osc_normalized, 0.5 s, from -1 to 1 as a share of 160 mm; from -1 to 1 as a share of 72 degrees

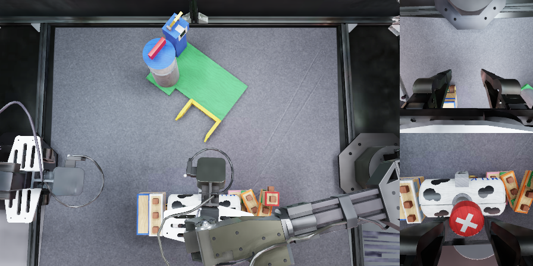R -93 -25 216, 1 -1 -100, -3 -100 1, 41. L -11 306 195, -1 -1 -100, 100 -1 -1, 53. Camera 2 -9 844, 12 0 -99, 0 -100 0

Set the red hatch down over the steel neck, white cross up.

[-0.027, 0.021, -0.088, 0.006, 0.006, -0.005, 1.00, 0.000, 0.000, 0.000, 0.000, 0.000, 0.000, -1.00]
